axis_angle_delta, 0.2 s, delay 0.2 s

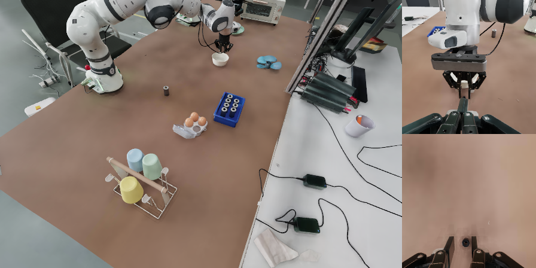R 447 151 28, -2 25 -97, 100 4 -1, 28. L 421 308 202, 7 -86 -50, -100 -9 0, 0. Camera 832 -1083 769, -21 54 -82, 89 45 6

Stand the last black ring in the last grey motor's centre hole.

right position: 0.3 0.3 -1.1; rotation: 0.73 -0.66 0.17 1.1; gripper: 2.8
left gripper: 0.0
